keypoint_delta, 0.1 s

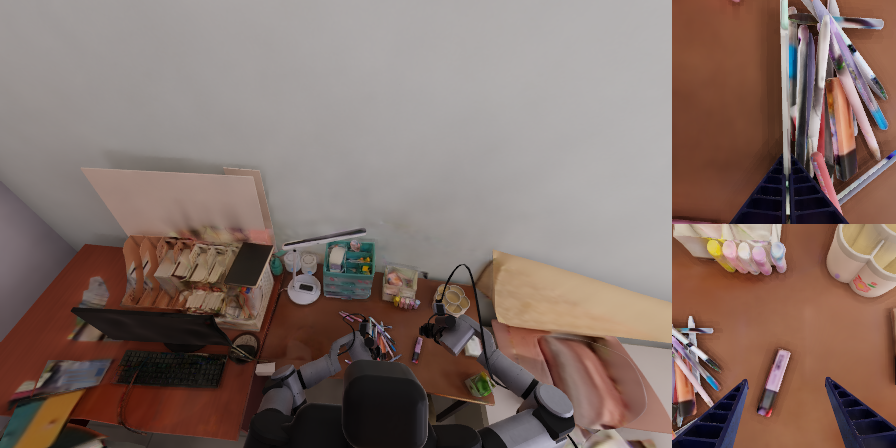R 399 1149 474, -1 88 47, 100 4 -6, 69. L 157 1284 438, 27 90 34, 96 -25 -12, 5. Camera 1300, 0 73 68, 100 -1 0

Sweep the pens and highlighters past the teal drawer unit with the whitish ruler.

R500500500496500500505500500 L530500499495501503505498501
